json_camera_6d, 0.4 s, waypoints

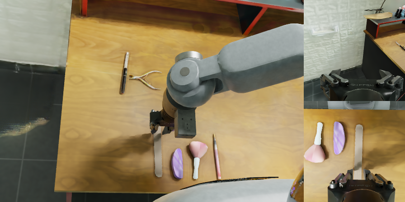R 18 87 924, -22 42 88, -98 -7 -21, 27. L -536 -6 521, 18 -39 91, 91 41 0, 102. Camera 849, 22 -45 -86
{"right": {"position": [0.018, 0.087, 0.924], "rotation": [0.025, 0.905, -0.425, -0.975, -0.071, -0.210], "gripper": 0.027}, "left": {"position": [-0.536, -0.006, 0.521], "rotation": [0.373, -0.825, -0.424, 0.911, 0.412, 0.000], "gripper": 0.102}}

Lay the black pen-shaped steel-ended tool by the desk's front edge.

{"right": {"position": [0.020, 0.082, 0.915], "rotation": [0.026, 0.906, -0.423, -0.975, -0.070, -0.210], "gripper": 0.027}, "left": {"position": [-0.536, -0.006, 0.521], "rotation": [0.373, -0.825, -0.424, 0.911, 0.412, 0.000], "gripper": 0.102}}
